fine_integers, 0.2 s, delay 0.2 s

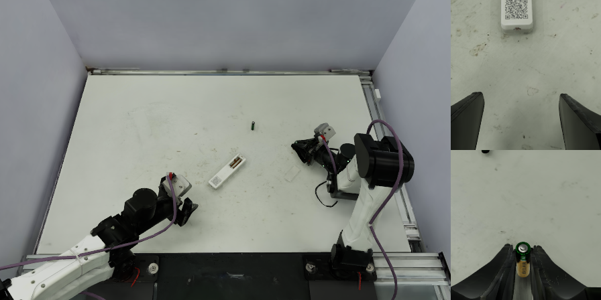R 398 -230 37, 75 66 -10, 66 -75 -1, 9. L 181 125 87, 63 -65 -41, -72 -70 0, 58. Camera -159 13 945, 51 0 -86, -1 -100 -1
39844,-22992,3679,-19054,-7049,-17074,897,18134,12503,8709,21524,-9032,13846,5787

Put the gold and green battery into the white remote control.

39374,-22010,9972,-18971,-8082,-16684,0,18134,12503,8709,21524,-9032,13846,5844
